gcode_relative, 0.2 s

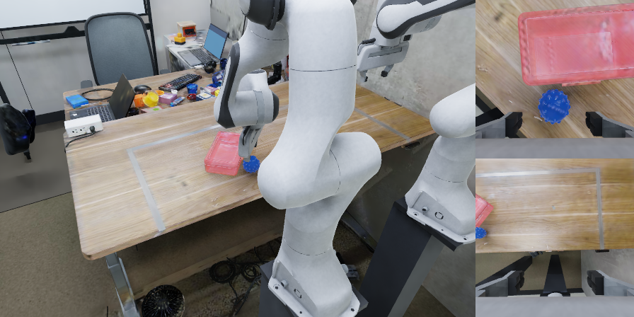R 327 -262 315, 1 0 -100, -4 -100 0, 78. L 425 147 89, -1 0 -100, 70 -71 -1, 78. Camera -352 624 727, 71 -39 -59, -48 -88 0

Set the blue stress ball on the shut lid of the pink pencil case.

T2 G91 G1 X-0.1 Y0.1 Z-11.1
